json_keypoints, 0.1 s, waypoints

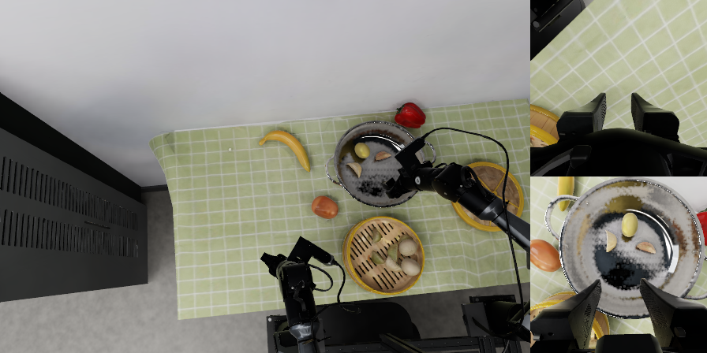R 394 -31 119, 28 18 -94, 53 -85 0, 57. L 175 299 131, 9 1 -100, 59 80 6, 29. Camera 179 356 1058, 26 -3 -97, -9 -100 0
{"right": {"points": [360.6, -52.5, 231.7, 373.5, 1.6, 118.6, 414.8, -63.9, 118.4]}, "left": {"points": [164.8, 298.0, 250.4, 189.7, 318.7, 132.3, 160.3, 279.1, 129.5]}}

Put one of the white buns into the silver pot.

{"right": {"points": [234.6, -23.7, 228.0, 224.6, 12.0, 107.7, 276.4, -43.6, 110.9]}, "left": {"points": [165.0, 297.8, 250.9, 190.6, 319.0, 132.9, 160.5, 279.1, 129.9]}}
